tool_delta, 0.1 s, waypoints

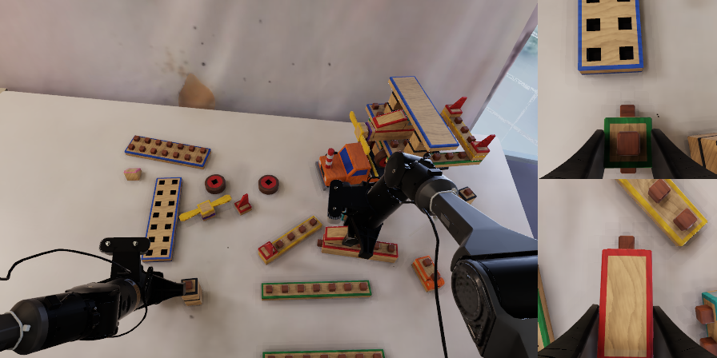R 166 662 365, -26 97 3, 15 1 99, 31. L -228 667 263, 0 86 51, 100 1 0, 30. Camera 733, 0 79 61, 100 0 0

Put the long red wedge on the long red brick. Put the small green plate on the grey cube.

R498499507501500500469 L496500506501500500470
